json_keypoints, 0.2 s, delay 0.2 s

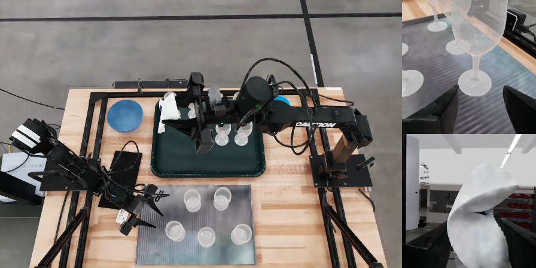R -12 84 532, -14 96 26, 99 13 3, 40. L -173 166 82, -46 -77 -44, -86 51 0, 39. Camera -302 4 1047, 42 1 -91, -1 -100 -1
{"right": {"points": [4.2, -31.2, 501.1, -41.6, 79.7, 530.9, 17.5, 87.5, 532.9]}, "left": {"points": [-118.6, 259.2, 134.6, -198.7, 181.2, 81.9, -147.9, 151.4, 81.8]}}

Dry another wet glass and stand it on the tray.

{"right": {"points": [3.7, -57.7, 464.8, -39.6, 53.3, 495.5, 15.0, 60.5, 497.3]}, "left": {"points": [-118.5, 259.4, 134.3, -198.9, 181.6, 81.6, -147.4, 151.3, 81.5]}}
